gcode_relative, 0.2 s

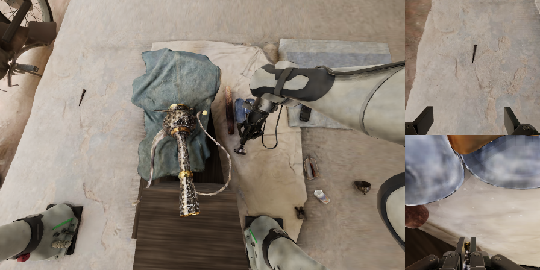R 406 -377 39, -70 27 -66, -21 -96 -17, 10. L 353 525 390, 47 0 -88, 1 -100 1, 88. Camera 298 -197 685, 20 3 -98, 5 -100 -2

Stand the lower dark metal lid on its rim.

T1 G91 G1 X0.8 Y-3.3 Z20.7 A0.0 B0.0 C0.0 S0.0
